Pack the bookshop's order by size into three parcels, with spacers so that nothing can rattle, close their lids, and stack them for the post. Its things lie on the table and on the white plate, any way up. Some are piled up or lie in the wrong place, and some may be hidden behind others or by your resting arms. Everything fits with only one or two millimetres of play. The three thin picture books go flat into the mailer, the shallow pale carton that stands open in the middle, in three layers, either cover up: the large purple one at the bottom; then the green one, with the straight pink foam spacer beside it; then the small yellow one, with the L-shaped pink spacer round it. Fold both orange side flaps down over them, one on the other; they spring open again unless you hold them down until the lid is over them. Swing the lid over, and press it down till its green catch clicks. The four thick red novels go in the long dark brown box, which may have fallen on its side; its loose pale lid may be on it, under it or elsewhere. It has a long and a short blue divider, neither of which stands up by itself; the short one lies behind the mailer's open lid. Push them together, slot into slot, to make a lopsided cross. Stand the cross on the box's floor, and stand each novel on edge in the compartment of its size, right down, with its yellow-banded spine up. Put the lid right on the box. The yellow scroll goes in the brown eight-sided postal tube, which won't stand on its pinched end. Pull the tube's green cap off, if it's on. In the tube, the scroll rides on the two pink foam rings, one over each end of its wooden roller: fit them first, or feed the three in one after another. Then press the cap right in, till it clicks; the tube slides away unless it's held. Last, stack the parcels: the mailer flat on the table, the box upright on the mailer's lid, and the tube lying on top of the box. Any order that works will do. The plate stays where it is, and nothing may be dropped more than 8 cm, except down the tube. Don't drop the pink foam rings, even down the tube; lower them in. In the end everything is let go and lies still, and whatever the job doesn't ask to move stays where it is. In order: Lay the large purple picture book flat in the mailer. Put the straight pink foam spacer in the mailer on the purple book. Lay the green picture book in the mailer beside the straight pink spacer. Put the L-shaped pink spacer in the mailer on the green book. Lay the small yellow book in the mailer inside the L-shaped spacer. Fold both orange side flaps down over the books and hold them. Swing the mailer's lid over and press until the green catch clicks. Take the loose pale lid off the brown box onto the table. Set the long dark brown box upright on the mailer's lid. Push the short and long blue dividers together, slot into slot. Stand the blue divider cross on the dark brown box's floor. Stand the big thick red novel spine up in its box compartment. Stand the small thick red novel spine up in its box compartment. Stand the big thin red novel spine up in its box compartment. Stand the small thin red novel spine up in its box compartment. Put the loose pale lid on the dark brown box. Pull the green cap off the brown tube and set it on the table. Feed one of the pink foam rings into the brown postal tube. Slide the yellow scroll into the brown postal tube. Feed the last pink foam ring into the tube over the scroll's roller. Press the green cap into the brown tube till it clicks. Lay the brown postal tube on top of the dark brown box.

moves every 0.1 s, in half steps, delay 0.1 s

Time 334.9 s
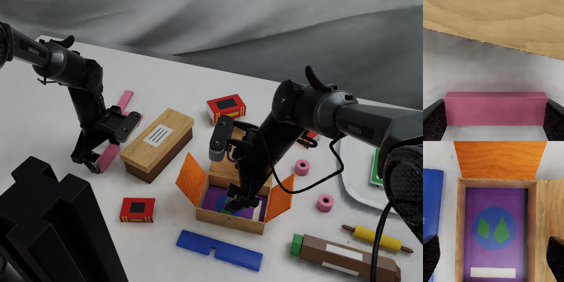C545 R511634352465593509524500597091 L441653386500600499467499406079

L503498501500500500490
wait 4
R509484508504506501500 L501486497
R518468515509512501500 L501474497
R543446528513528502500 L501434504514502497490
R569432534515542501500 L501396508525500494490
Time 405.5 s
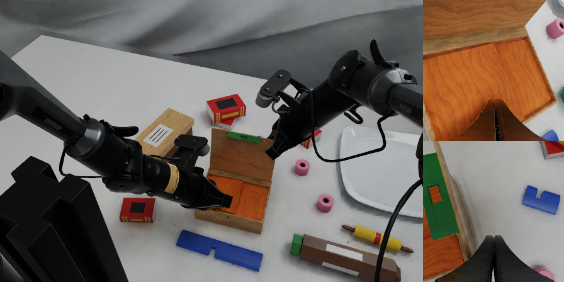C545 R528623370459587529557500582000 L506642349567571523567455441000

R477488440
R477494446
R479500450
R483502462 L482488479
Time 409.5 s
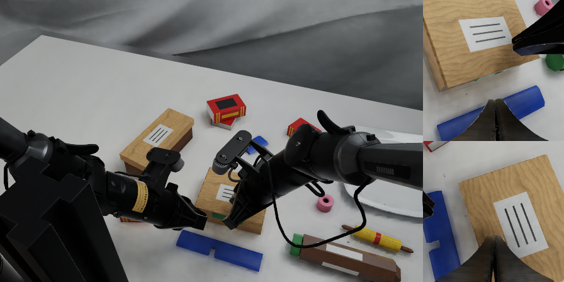C545 R511635345460587529558500581000 L496637337567571523567456441000

R495484504
R497488503
R499492503
hold
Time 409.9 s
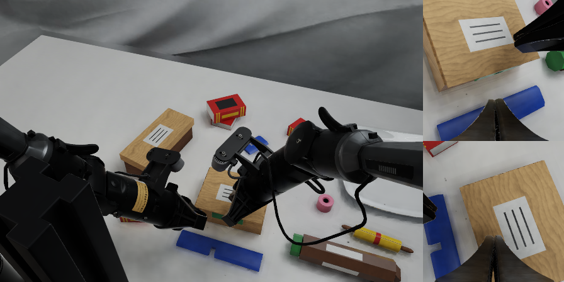C545 R510633346460587529558500581000 L496637337567571523567456441000

hold
hold
hold
R504488494504498501514 L496494520503498503514
R508474491509496501514 L495488542509494508514
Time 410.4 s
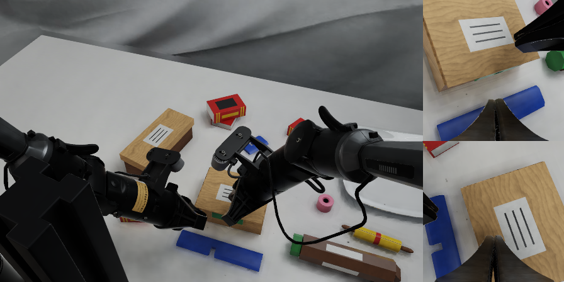C545 R510632346459586530558500581002 L496637337567571523567456441002

R528486452508480491540 L487474580518488515540
R546508417502468482532 L481464610524486521533
R559534395494460477533 L465464628522484528540
R562548390489456474518 L455468629518484534535
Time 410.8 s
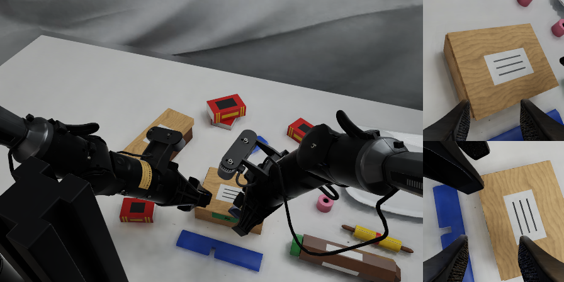C545 R514629338460587529550494587047 L494633350560573534574466441048

R549558416484466478508 L440478626510486541540
R534562440482476483500 L429484621503488546528
R521554468483488489500 L417500611493494549513
R513548481485494493500 L410510601483496550500
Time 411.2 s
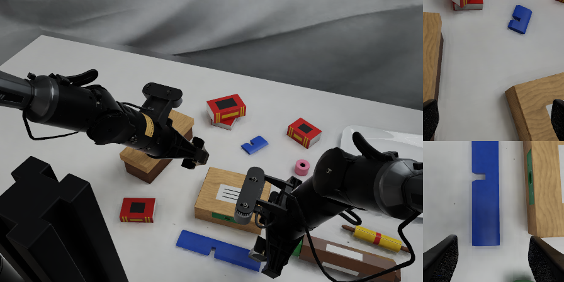C545 R520636326465592517533495594059 L485627371542580543583486446096

R508536487488498496500 L417516579476500542500
R508524491493498498500 L425520559474502536500
R506516494 L445518536477502525500
R506514494 L460514520482502517500
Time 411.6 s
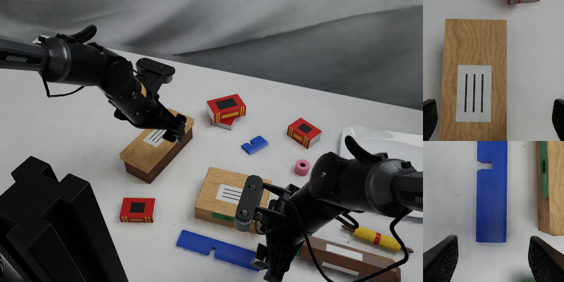C545 R521640325467593513531498595059 L473629385523591535585499447097

R504514492 L477508508489502510500
R504514492 L488506502493500504500
R504512492 L496504499495500504500
R504508494 L496504499
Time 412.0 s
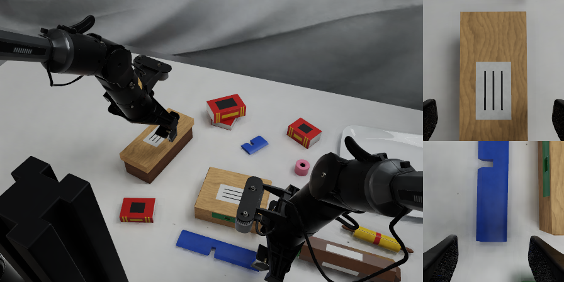C545 R521640325467594512530499595059 L470630387519593531584501446097

R503504497 L496504499
L496504499
L496504499
hold
